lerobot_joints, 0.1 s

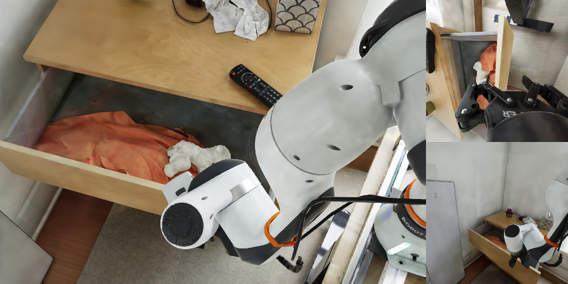R joints 56 24 -22 -139 -30 148 46, 399 178 -3, 9 -42 -90, -25 87 -43, 88. Camera 207 504 963, 25 -44 -86, -87 -50 0
{"j1.pos": 55.9, "j2.pos": 24.0, "j3.pos": -22.4, "j4.pos": -138.8, "j5.pos": -30.4, "j6.pos": 147.8, "j7.pos": 46.0, "grip.pos": 100}

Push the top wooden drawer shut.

{"j1.pos": 61.8, "j2.pos": 26.8, "j3.pos": -21.7, "j4.pos": -136.4, "j5.pos": -31.7, "j6.pos": 143.5, "j7.pos": 54.4, "grip.pos": 100}
